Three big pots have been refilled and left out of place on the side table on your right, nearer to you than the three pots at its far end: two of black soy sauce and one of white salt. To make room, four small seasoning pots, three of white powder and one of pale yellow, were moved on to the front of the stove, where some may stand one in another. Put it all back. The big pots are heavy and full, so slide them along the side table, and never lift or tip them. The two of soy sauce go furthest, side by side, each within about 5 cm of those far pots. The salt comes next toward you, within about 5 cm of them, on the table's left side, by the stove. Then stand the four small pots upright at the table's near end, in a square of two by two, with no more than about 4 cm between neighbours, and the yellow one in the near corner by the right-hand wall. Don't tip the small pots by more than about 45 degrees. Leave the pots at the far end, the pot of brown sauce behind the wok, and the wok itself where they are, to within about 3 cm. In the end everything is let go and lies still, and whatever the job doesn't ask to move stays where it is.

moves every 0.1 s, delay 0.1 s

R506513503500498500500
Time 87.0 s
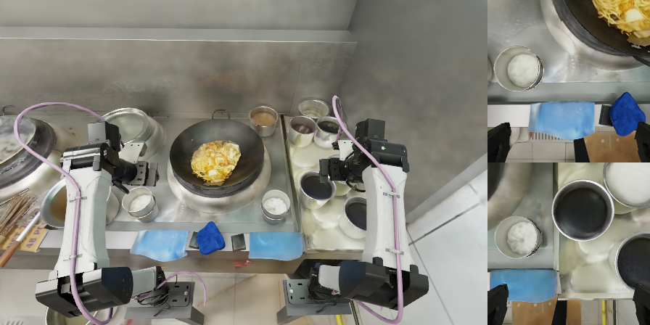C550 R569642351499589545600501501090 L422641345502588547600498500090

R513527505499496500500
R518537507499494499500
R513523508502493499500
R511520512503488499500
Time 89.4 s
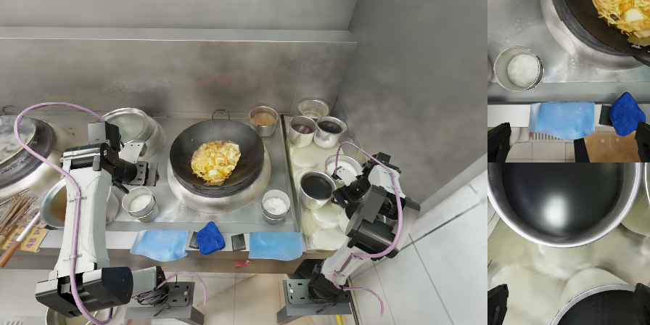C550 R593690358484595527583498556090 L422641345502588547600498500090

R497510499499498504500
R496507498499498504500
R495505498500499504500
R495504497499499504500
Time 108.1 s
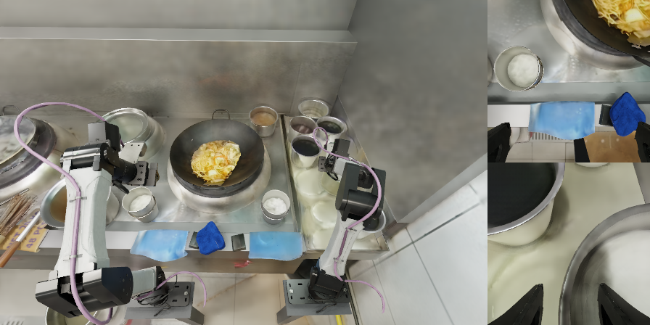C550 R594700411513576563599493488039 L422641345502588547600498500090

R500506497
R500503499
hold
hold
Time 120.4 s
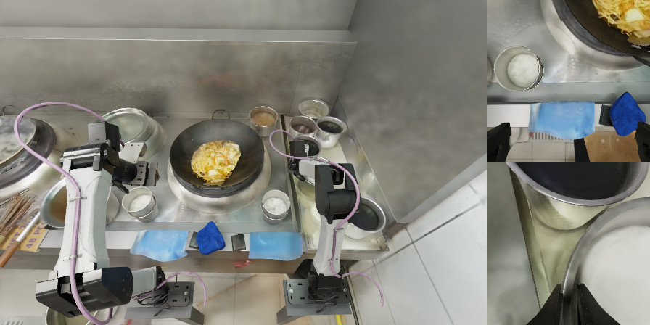C550 R565702410530575559595482474009 L422641345502588547600498500090

R437500507501485514493
R437500507501485514493
R437500507501485514493
R437499506501484514493
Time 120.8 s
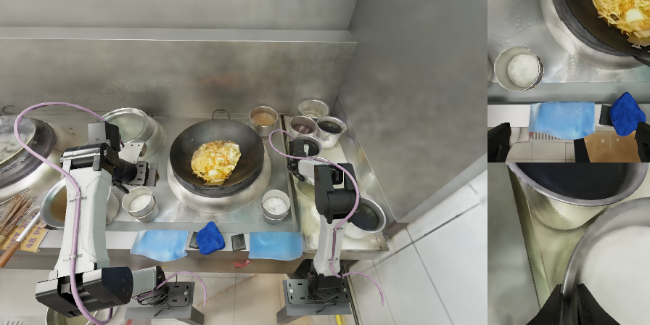C550 R565702410531575558595482474009 L422641345502588547600498500090

R437499506502484514493
R437500506502484514493
R437499506502484514493
R437500506501484514493
R437499506502484514493
R437500506502484514493
R437500506502484514493
R500500500500500500493
hold
R496500501
R494500501
R494501501
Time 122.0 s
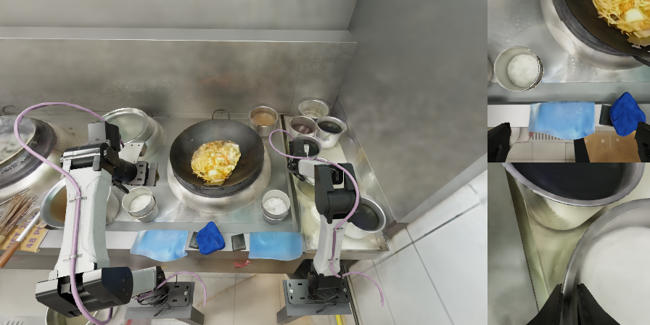C550 R565702410531575558594481473009 L422641345502588547600498500090

R489500501500497503493
R485501502500495504493
R481501502501494505493
R476501502501492507493
R472501503501491508493
R468501503501489509493
R464501503501488510493
R460501504501486512493
R455501504501485513493
R451501504502483514493
R447501505502483515493
R443501505501482515493
R439501506502483515493
R435501506502483515493
R431501507502483515493
R427501507502483515493
R427501507502483515493
R428500507502483515493
R425500508501483516493
R426500508501482516493
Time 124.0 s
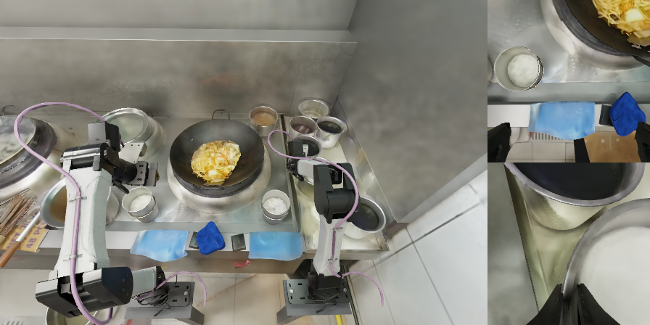C550 R565703410533575558594480473009 L422641345502588547600498500090

R426500508501482517493
R427500507502482517493
R427500507502482517493
R427500507502482517493
R427500507502482517493
R427500507502482517493
R427500507502482517493
R427500507502482517493
R427500507502482517493
R427500507502482517493
R427500507502482517493
R427500507502482517493
R500500500500500500493
hold
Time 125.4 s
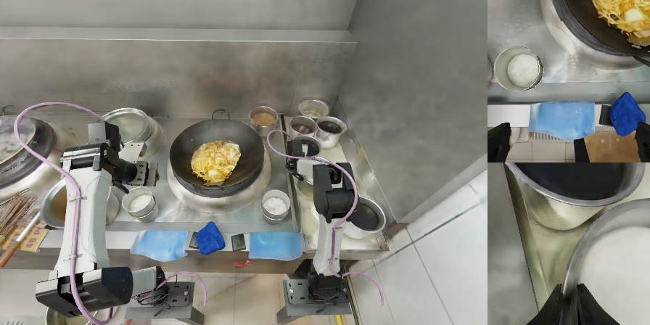C550 R565703410534575557594479473009 L422641345502588547600498500090

R496500501
R492501501
R492501501
R478500502501493505493
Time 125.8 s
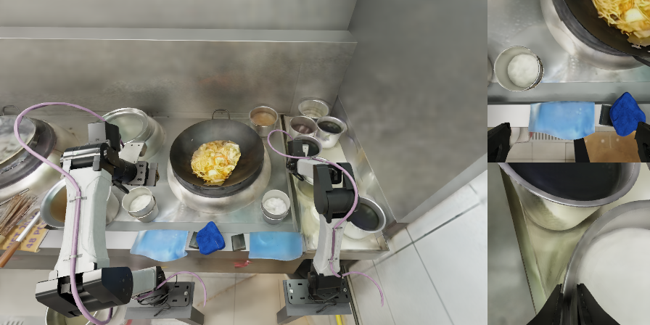C550 R566702410535574557593478472009 L422641345502588547600498500090

R465499503501489509493
R454498504501486513493
R445498505502483516493
R444497505502483516493
R437497506502481517493
R431497506502480518493
R430497506502480518493
R426496506502480518493
R426496506502480518493
R426496506502480518493
R426496506502480518493
R426496506502480518493
R426496506502480518493
R426496506502480518493
R426496506502480518493
R426496506502480518493
R426496506502480518493
R426496506502480518493
R426496506502480518493
R426496506502480518493
R426496506502480518493
R500500500500500500493
hold
R496500501
R495500501
R490495503500496503493
R484491505501494505493
R479487507501492508493
R473483509501489510493
R469480511502488511493
R464477513503486512493
R461475514504486513493
R458473516505485513493
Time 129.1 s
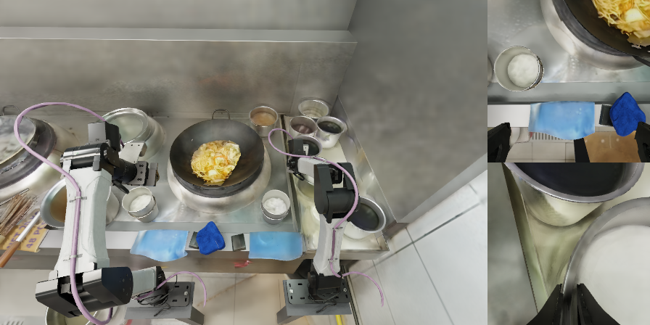C550 R565703409533577555594479474009 L422641345502588547600498500090

R458473517506486513493
R456472518508486513493
R453471519508486513493
R453471519509486513493
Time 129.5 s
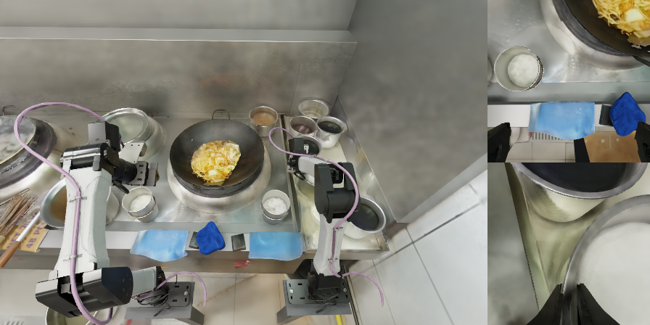C550 R565703408531579553595479475008 L422641345502588547600498500090

R450471519509486513493
R448471520509486513493
R447471520509486513493
R445471520510486513493
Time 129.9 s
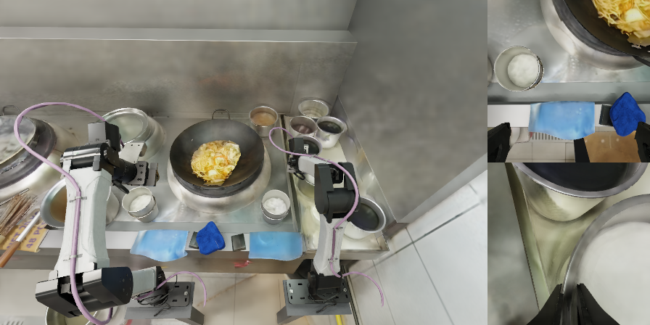C550 R565703408531579552595479475008 L422641345502588547600498500090

R445471520510486513493
R445471520510486513493
R445471520510486513493
R445471520510486513493
R445471520510486513493
R445471520510486513493
R445471520510486513493
R445471520510486513493
R445471520510486513493
R445471520510486513493
R445471520510486513493
R445471520510486513493
R445471520510486513493
R500500500500500500493
hold
R497499501
R497499501
R493499501
R490499502500499502493
R490499502
R487498503500499503493
R484498503501499504493
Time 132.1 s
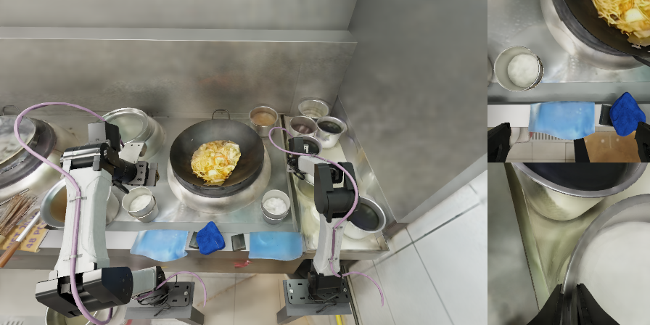C550 R565703408531580552594479475008 L422641345502588547600498500090

R484498503501499504493
R482498503501499504493
R480497503501499505493
R480497503501498505493
R480498503501498505493
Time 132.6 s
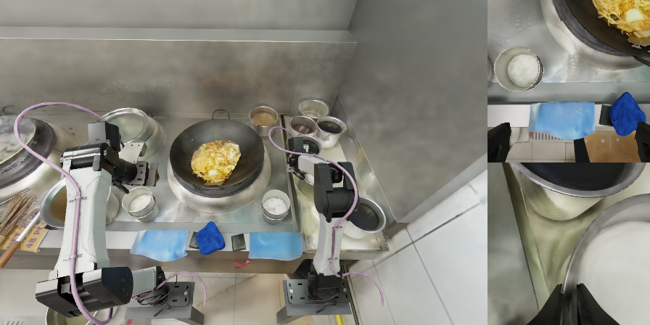C550 R565703408532580551594479474008 L422641345502588547600498500090

R480497503501497505493
R480497503501498505493
R480498503501497505493
R480498503501497505493
R480497503501497505493
R480497503501497505493
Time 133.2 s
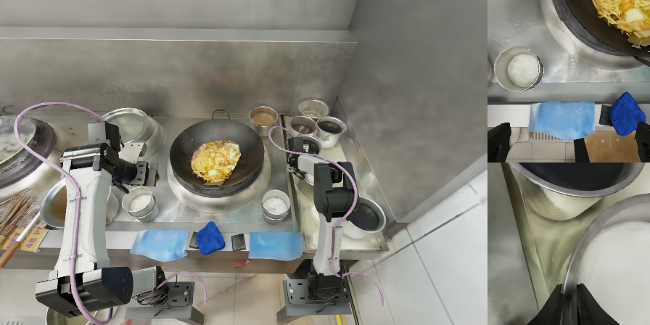C550 R565703408532580551594479473008 L422641345502588547600498500090

R480498503501497505493
R480497503501497505493
R480497503501497505493
R480497503501497505493
R480497503501496505493
R479497501501495505493
R478498499501493505493
R476498497501491504493
R474498495501489504493
R473498492501488504493
R471498491500486505493
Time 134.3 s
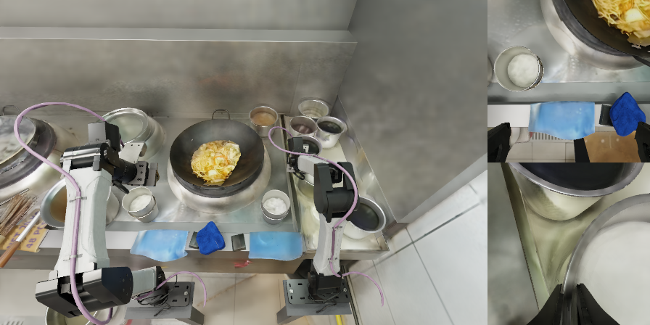C550 R565703408533579552594479473008 L422641345502588547600498500090

R470499490500486505493
R469499490499485505493
R469499489499486505493
R472499490499487505493
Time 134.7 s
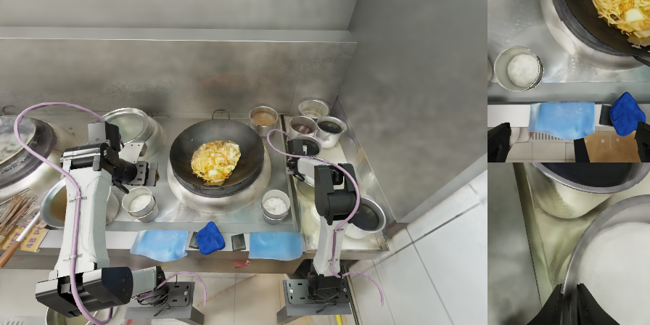C550 R562702406529579554595478480008 L422641345502588547600498500090

R477499491499489506493
R481499492499490505493
R483499493499491505493
R484499493499492505493
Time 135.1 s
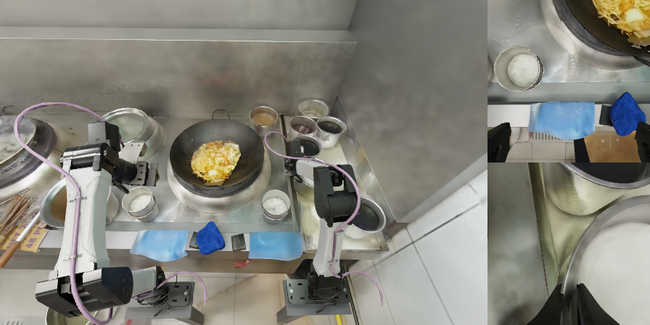C550 R559702405527579555596478484008 L422641345502588547600498500090

R484499494499493505493
R485499494499493505493
R485499494499493505493
R485499494499493505493
R484499494499493505493
R486499494499494505493
